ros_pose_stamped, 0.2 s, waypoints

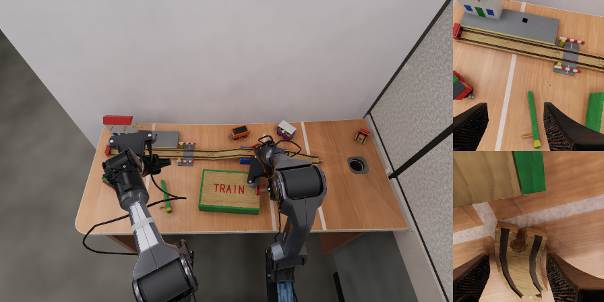R 254 -188 16, -8 -33 -94, 97 -25 1, 54. L 243 245 199, 46 8 -88, 18 -98 0, 53. Camera -130 13 921, 50 -1 -86, -2 -100 0
right_pose: {position: {x: 0.2545, y: -0.1875, z: 0.0157}, orientation: {x: 0.780, y: 0.602, z: -0.133, w: 0.106}}
right_gripper: {position: 0.0541}
left_pose: {position: {x: 0.2434, y: 0.2454, z: 0.1994}, orientation: {x: -0.967, y: -0.087, z: -0.239, w: 0.021}}
left_gripper: {position: 0.0529}

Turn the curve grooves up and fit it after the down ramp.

right_pose: {position: {x: 0.2545, y: -0.1880, z: 0.0157}, orientation: {x: 0.781, y: 0.601, z: -0.133, w: 0.106}}
right_gripper: {position: 0.0268}
left_pose: {position: {x: 0.2434, y: 0.2453, z: 0.1994}, orientation: {x: -0.967, y: -0.086, z: -0.239, w: 0.021}}
left_gripper: {position: 0.0542}
